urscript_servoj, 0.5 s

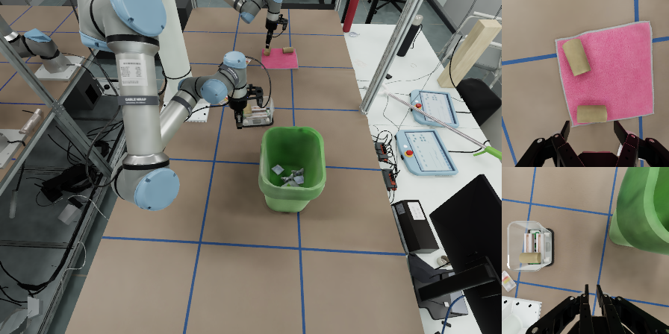R joints 37 -86 134 -99 114 54, 327 -343 205, 0 0 -100, 14 -99 0, 20. L joints -54 -93 -98 -105 -129 -35, 447 533 64, -11 1 -99, -15 -99 0, 87. Camera 425 -1125 1021, -4 57 -82, 100 5 -1
servoj([0.6511, -1.5091, 2.3409, -1.7362, 1.9957, 0.9402]) # right
rq_move(196) # right
servoj([-0.9462, -1.6268, -1.7120, -1.8256, -2.2549, -0.6113]) # left
rq_move(0) # left

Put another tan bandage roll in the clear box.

servoj([-0.9269, -1.6310, -1.6923, -1.8525, -2.2435, -0.6179]) # left
rq_move(1) # left
